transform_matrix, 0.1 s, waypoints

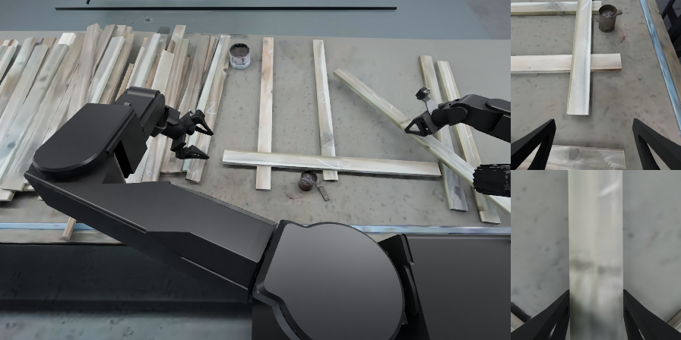R 514 -261 73, 31 25 -92, 58 -81 -2, 49. L 379 427 160, -3 -71 -70, -100 5 -1, 80. Camera -3 277 752, 45 1 -89, 1 -100 -1
right matrix: 0.751 0.582 0.313 0.514 0.527 -0.813 0.248 -0.261 0.398 -0.021 -0.917 0.073; gripper: 0.049
left matrix: -0.045 -0.999 -0.031 0.379 -0.703 0.054 -0.709 0.427 0.709 -0.010 -0.705 0.160; gripper: 0.080

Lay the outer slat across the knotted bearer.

right matrix: 0.598 0.752 0.276 0.513 0.679 -0.659 0.324 -0.191 0.426 -0.006 -0.905 0.083; gripper: 0.006
left matrix: -0.044 -0.999 -0.024 0.380 -0.695 0.048 -0.717 0.427 0.717 -0.015 -0.697 0.159; gripper: 0.081
